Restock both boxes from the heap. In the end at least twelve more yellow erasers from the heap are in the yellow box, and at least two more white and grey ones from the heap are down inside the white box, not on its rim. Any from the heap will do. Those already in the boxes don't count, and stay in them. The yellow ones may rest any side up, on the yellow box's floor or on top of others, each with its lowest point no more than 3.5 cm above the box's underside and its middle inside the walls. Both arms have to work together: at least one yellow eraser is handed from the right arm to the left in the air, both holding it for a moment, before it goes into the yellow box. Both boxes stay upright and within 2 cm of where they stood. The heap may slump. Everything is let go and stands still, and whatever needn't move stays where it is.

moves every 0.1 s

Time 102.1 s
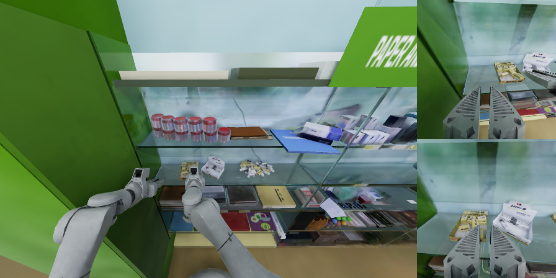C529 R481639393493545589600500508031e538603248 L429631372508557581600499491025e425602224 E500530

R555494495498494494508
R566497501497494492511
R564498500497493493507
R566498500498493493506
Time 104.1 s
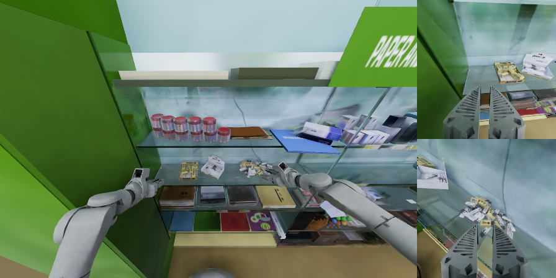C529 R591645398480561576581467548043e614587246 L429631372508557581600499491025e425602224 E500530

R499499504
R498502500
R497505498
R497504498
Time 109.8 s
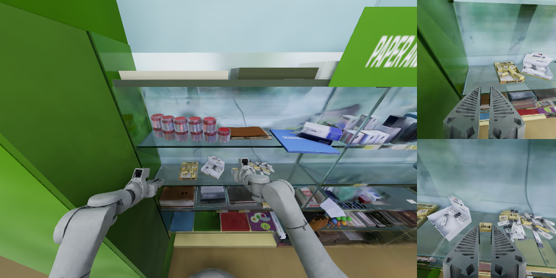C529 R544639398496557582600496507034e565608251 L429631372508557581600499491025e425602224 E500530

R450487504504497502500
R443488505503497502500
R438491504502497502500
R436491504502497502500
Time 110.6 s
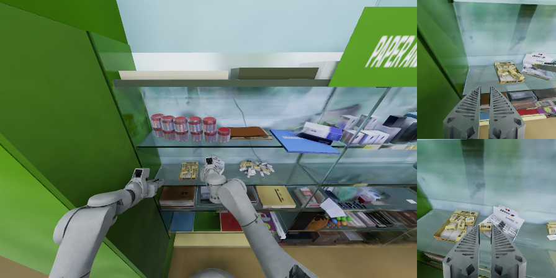C529 R491635399484553584598499519034e544604256 L429631372508557581600499491025e425602224 E500530

R437493517504496503500
R438491522506496504500
R455502529497497501500
R471514534488499498500
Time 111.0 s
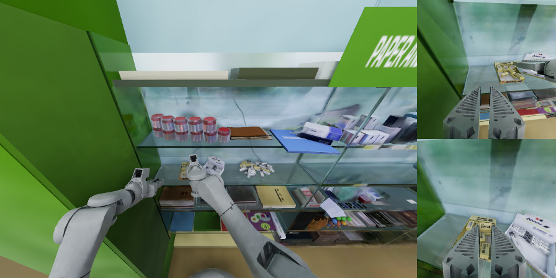C529 R471637407480554582597501523034e534598266 L429631372508557581600499491025e425602224 E500530

R485517529487500498500
R489517520489499499500e489474542
R496517510493500499500e501487528
R503513508
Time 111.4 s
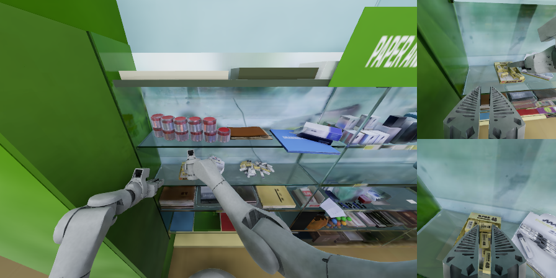C529 R467644414481564574597501523034e529590280 L429631372508557581600499491025e425602224 E500530

R502508504500500500514
R501503502500500501510
R500500501500500501506
hold
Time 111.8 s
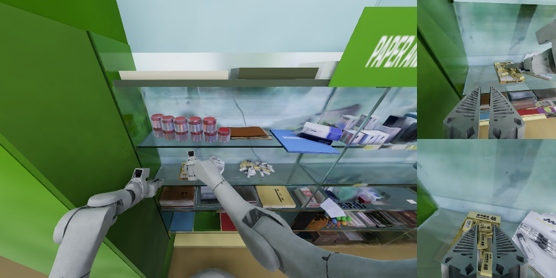C529 R468646414482565574597501524043e529590280 L429631372508557581600499491025e425602224 E500530

hold
hold
hold
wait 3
R501494495
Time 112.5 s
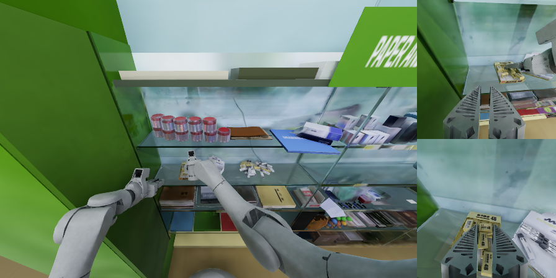C529 R468645414481564574597502524043e530590280 L429631372508557581600499491025e425602224 E500530

R503488491502500500500
R514486483503501499500
R523486477504502498500
R538490474506504495506
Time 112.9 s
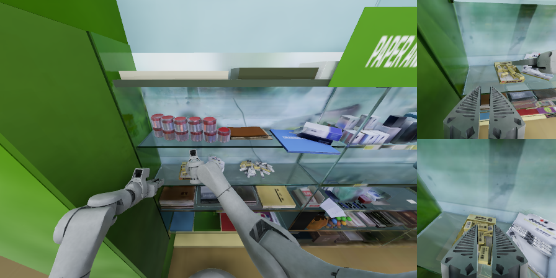C529 R474637409483559579598500521044e534596273 L429631372508557581600499491025e425602224 E500530

R550494473507506493506e526525465
R559498474505507492507e525521466
R562499477504507491505
R566501485502508490500
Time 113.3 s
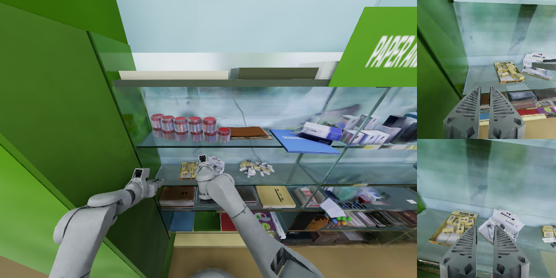C529 R492633401494554584599490513050e542603262 L429631372508557581600499491025e425602224 E500530

R569503491501508490500
R569503496500508489500e505504486
R569503498499509489500e501502490
R563505499497508491500
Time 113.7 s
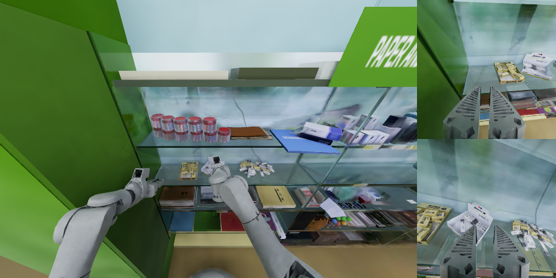C529 R519633400511553584597477502050e546605257 L429631372508557581600499491025e425602224 E500530

R565503504498508490500
R567501514500509489500
R564500521501509489500e504498513
R560503528500508490500e500495521
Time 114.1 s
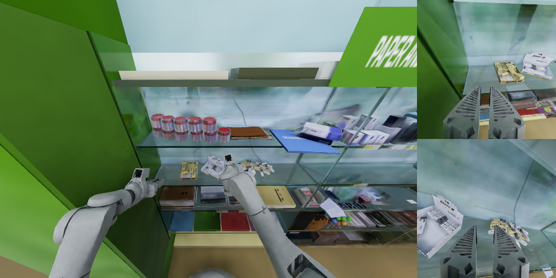C529 R545634405528550582593463491050e549605260 L429631372508557581600499491025e425602224 E500530

R550507531498507492500
R537511531493505497500
R526514529489503502500
R514512521490501504500
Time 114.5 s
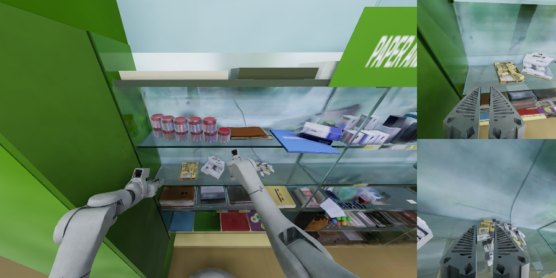C529 R560639416535556575590459489050e549601275 L429631372508557581600499491025e425602224 E500530

R508509515492501503500
R505506507496501502500
R502502502
R501502499
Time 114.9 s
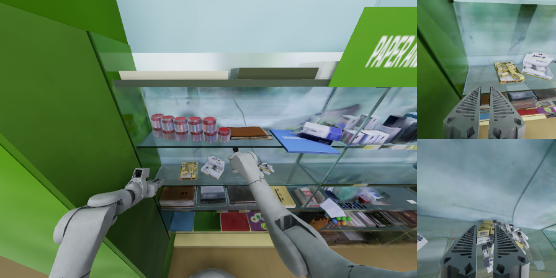C529 R562641420534561571591461491050e549597281 L429631372508557581600499491025e425602224 E500530

R501502499
R501502498
R501501499
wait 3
R509501498500499500500
R518500497500498501500
R533499495501498502490
R541498493502498503490
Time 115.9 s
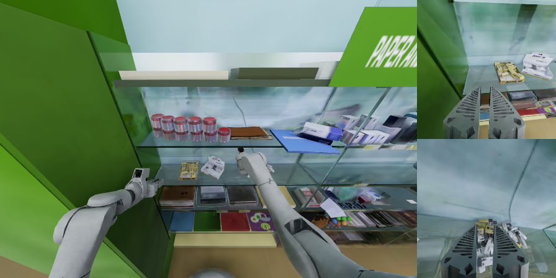C529 R567641420530562572593463493047e555599280 L429631372508557581600499491025e425602224 E500530

R547498492502497503486
R547498492502497503493
R542499497502498502491
R535502500501498502495
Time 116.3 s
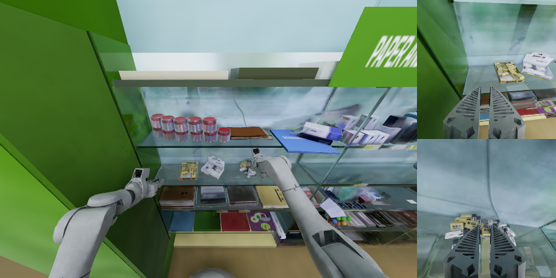C529 R586642417524562574595469496028e571601275 L429631372508557581600499491025e425602224 E500530

R522506507
R513509513
R505511516e508495509
R504510517e508494509
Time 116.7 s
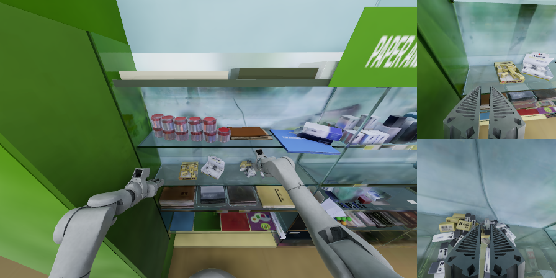C529 R590646421523563574595470496027e576600277 L429631372508557581600499491025e425602224 E500530

R507507516
R504506514
R501503509501499499483
R500500505501499499483
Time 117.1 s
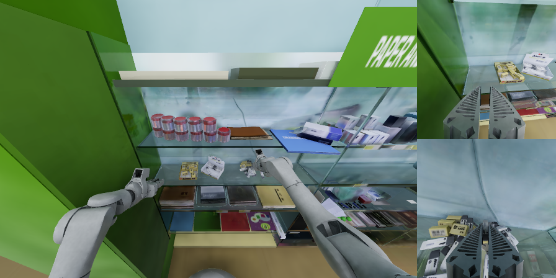C529 R592649425523563575595470496016e577599279 L429631372508557581600499491025e425602224 E500530

R500498502501500499493
R500498502501500499494
R500498502501500499494
R499498502500499499495
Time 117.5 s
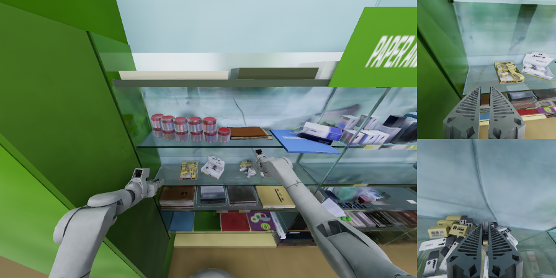C529 R592649425523562575595470496015e577599279 L429631372508557581600499491025e425602224 E500530

hold
hold
hold
hold
R499492498502500500490
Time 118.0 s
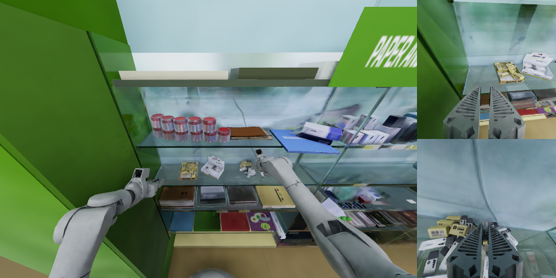C529 R592649426523562575595469496015e577599280 L429631372508557581600499491025e425602224 E500530

R498484496503500499490
R496479492504500499490
R494478488504500500490
R479487480503500504490
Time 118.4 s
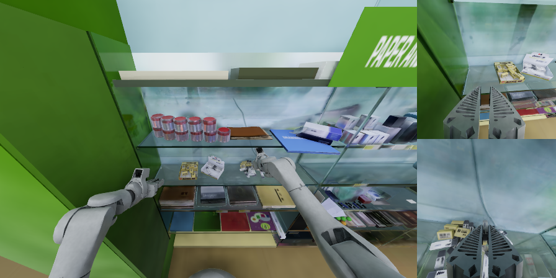C529 R589640423523557579595470495015e577601274 L429631372508557581600499491025e425602224 E500530

R464496474502499507490
R452502469501497510490
R451502468501497510490
R451502468500498510490
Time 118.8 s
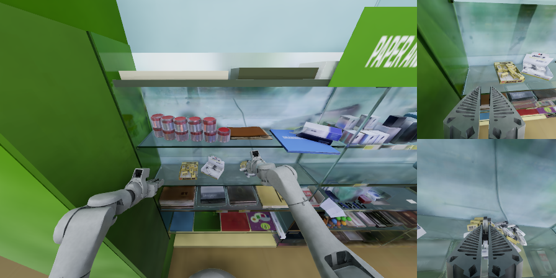C529 R574638413514557581598480497015e572605265 L429631372508557581600499491025e425602224 E500530

R451502468500498510490
R456501471500498510490
R461502473500499509490
R471502480499499506490
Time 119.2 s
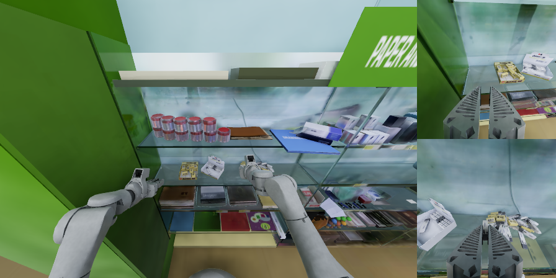C529 R556638402505558581600493499015e564607255 L429631372508557581600499491025e425602224 E500530

R476502485499499505490e498501489
R487501491e503501495
R496500497
hold
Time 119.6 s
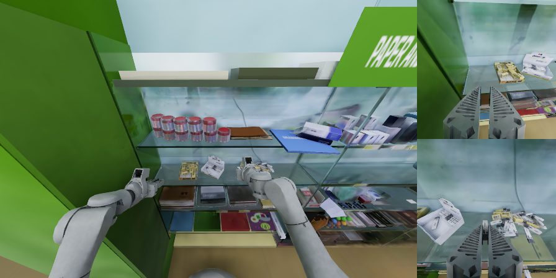C529 R551639399502559581600497500015e564608252 L429631372508557581600499491025e425602224 E500530

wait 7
R492498498501498500490
R485497496502496500490
R474496495504494501490
R467496494504492501490
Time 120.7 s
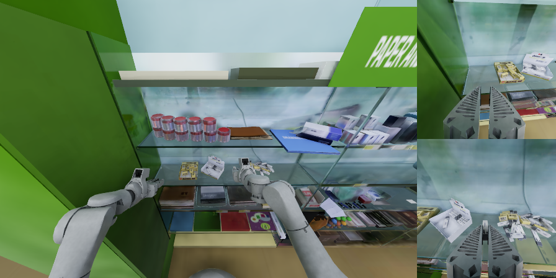C529 R542637397496556583600498507015e565608250 L429631372508557581600499491025e425602224 E500530

R456497495503489501490
R449497497502488501490
R445496506504486502490
R445495515506485503490
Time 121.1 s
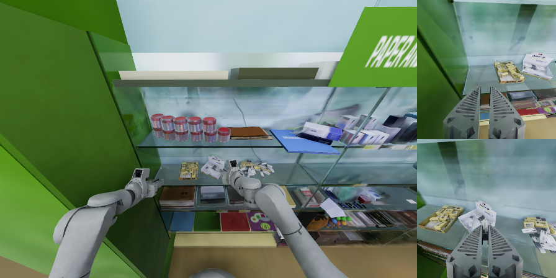C529 R521636395480553583597501523015e568608249 L429631372508557581600499491025e425602224 E500530

R463503525498490500490
R479512531489495496490
R487515525486498495490
R493515517487499495490
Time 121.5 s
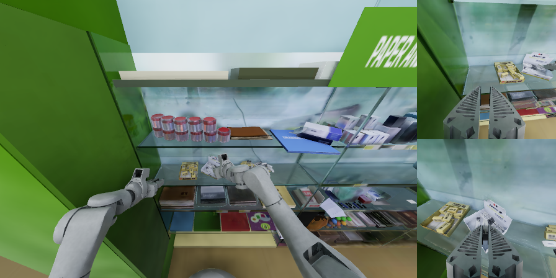C529 R510641404474561575595501532015e563605267 L429631372508557581600499491025e425602224 E500530

R497517510489500496490
R500517507491500497490
R501516503494500499490e500493517
R502515502497501499490
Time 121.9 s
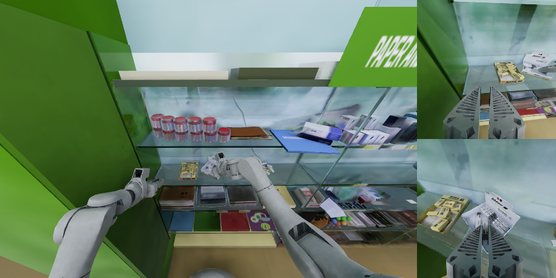C529 R508649406476571566594502533015e558601277 L429631372508557581600499491025e425602224 E500530

R504509503499501499514
R502503502499500500510
R502499502500500500508
R502500501
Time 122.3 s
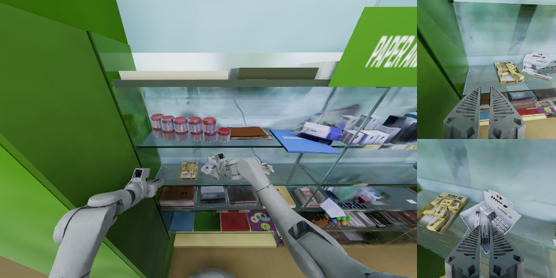C529 R508651406476572565594501533023e559601278 L429631372508557581600499491025e425602224 E500530

R502501501
R502500501
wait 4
R503494497501500500500
R504488493502500500500
R508480487505501501500
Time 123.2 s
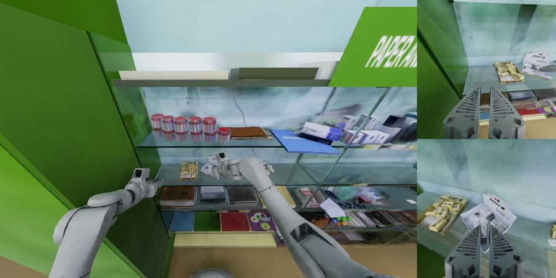C529 R510646405476570568595501532023e561602275 L429631372508557581600499491025e425602224 E500530

R512475483508501502500
R530479487512503500521e537512462
R546484494516506498521e547510454
R559493496513508494516
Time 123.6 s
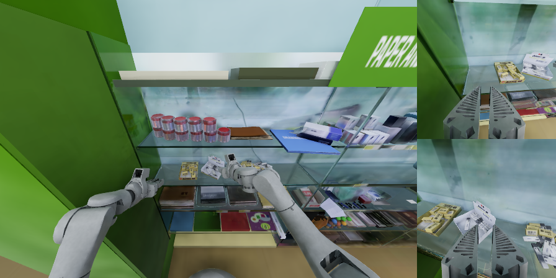C529 R521637403480558579596497527041e571605264 L429631372508557581600499491025e425602224 E500530

R559500494507508492507
R563501500503508492500
R562502503502509491500
R557505512502508491500
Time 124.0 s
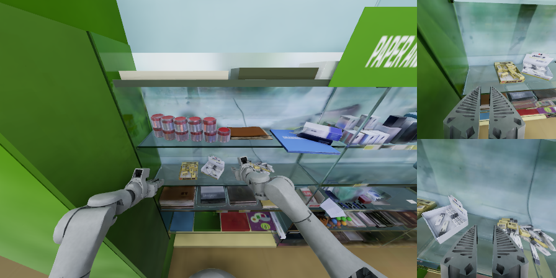C529 R548638404497554584597483514047e580605257 L429631372508557581600499491025e425602224 E500530

R551509520502507492500
R540511524498506495500
R526512525493504497500e492495533
R512509519492502499500
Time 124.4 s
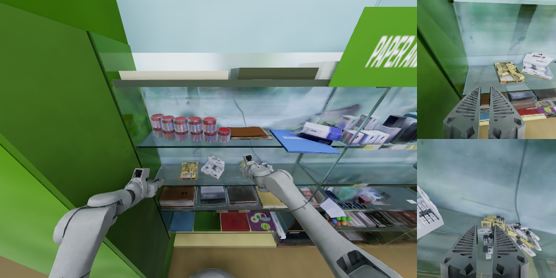C529 R563643412507558581597476509047e580604264 L429631372508557581600499491025e425602224 E500530

R503505513493500500500
R499502506496500501500
R499500503
hold
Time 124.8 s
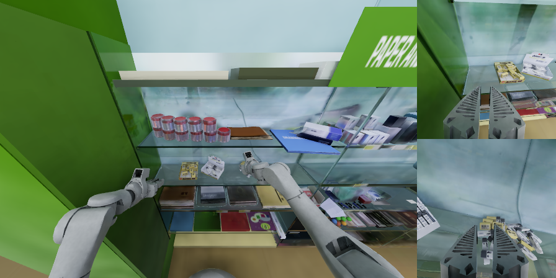C529 R563644415507561579597477509047e579602270 L429631372508557581600499491025e425602224 E500530

hold
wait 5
R501503502503499500500
R501506504506499499500
R501510507507499498500
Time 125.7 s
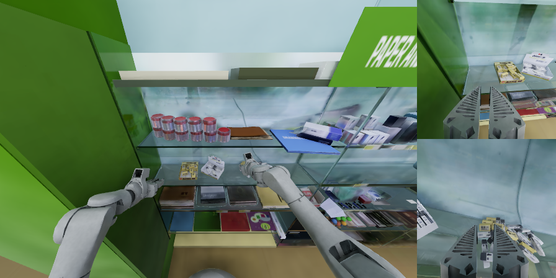C529 R563644416507558581597477509047e580603268 L429631372508557581600499491025e425602224 E500530

R500513510507499499500
R502511511504499500500
R501510511
R500505511
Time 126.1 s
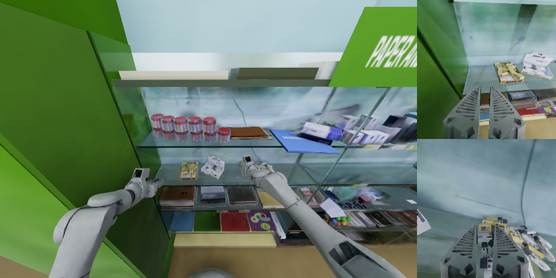C529 R564650420506554584597477509047e580603267 L429631372508557581600499491025e425602224 E500530

R499502510
R500501506501500499482
R499499503501500499482
R498498502501500499491
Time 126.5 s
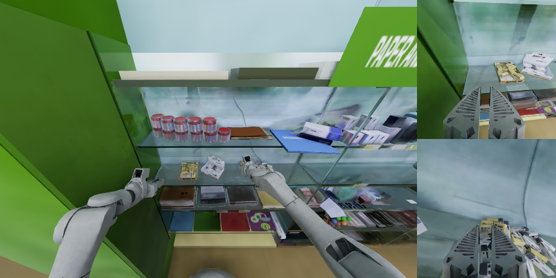C529 R564650422506554584597476508034e580602268 L429631372508557581600499491025e425602224 E500530

R498498502501499499495
R498499501501499500495
R499499501501499500496
R500500500500500500506
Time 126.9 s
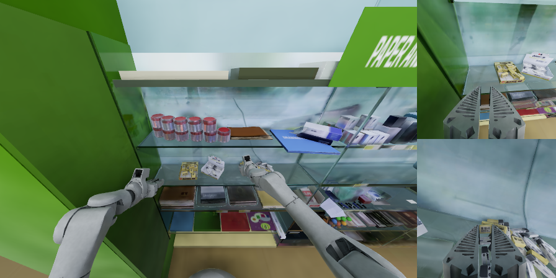C529 R564650423506553584597476508034e580602268 L429631372508557581600499491025e425602224 E500530

hold
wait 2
R500493497501500500500
R499486495502500499500
R494482486501501502500
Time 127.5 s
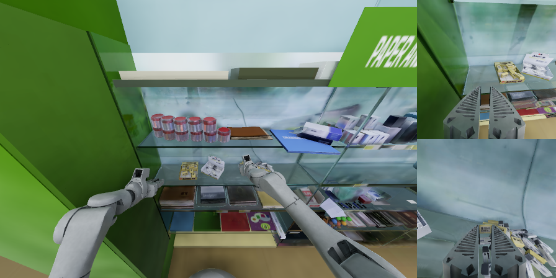C529 R563648422506552585597476509034e580603267 L429631372508557581600499491025e425602224 E500530

R490482478500502505500
R477488467497502509500
R470493460494503512500
R470494462494504512500
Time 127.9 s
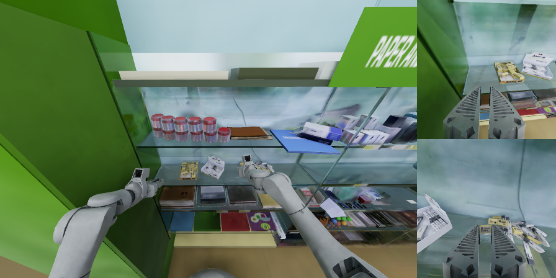C529 R555641408504556583599487505034e575605260 L429631372508557581600499491025e425602224 E500530

R472495466494503510500
R479496474495502508500
R485496481497502506500
R492498490499501504500
